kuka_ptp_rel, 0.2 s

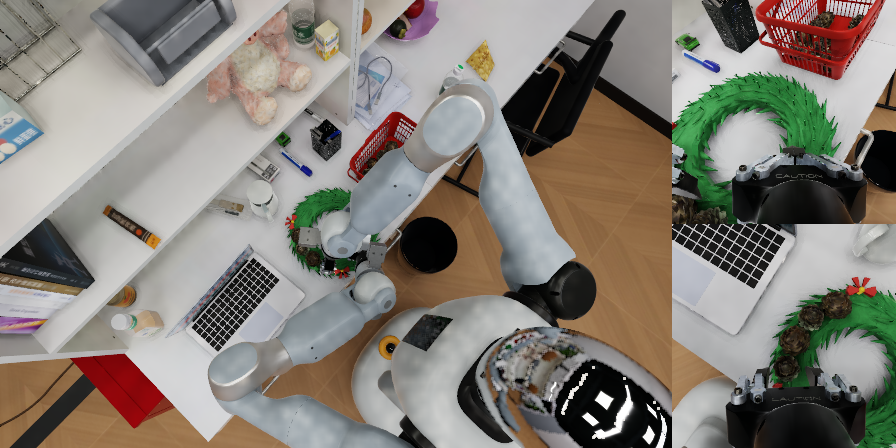R joints -130 -79 68 109 152 -22 25, 383 -13 88, 8 13 -99, 59 -81 -5, 49. L joints -1 -72 82 -113 -94 22 -59, 362 -135 39, 47 -40 -79, -77 -61 -16, 0. Camera 223 118 1227, 18 -20 -96, -73 -68 0

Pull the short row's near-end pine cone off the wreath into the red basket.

R: PTP_REL {A1 -3.79, A2 1.66, A3 1.54, A4 -0.75, A5 -1.88, A6 0.16, A7 2.32}
R: GRIP(44.3)
L: PTP_REL {A1 0.31, A2 0.09, A3 0.30, A4 0.10, A5 0.50, A6 -0.26, A7 0.11}
